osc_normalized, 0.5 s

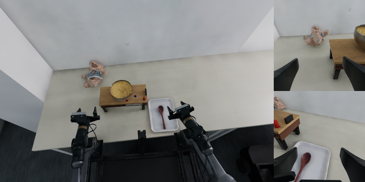R 175 -251 181, 89 21 -40, 26 -96 6, 86. L 191 298 209, 96 1 -29, 1 -100 -1, 88. Camera -185 5 1000, 52 -2 -86, -9 -100 -3

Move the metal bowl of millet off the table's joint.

[0.143, 0.326, 0.207, 0.019, 0.525, 0.125, -0.04, 0.267, -0.225, 0.217, 0.010, 0.461, -0.289, -0.11]
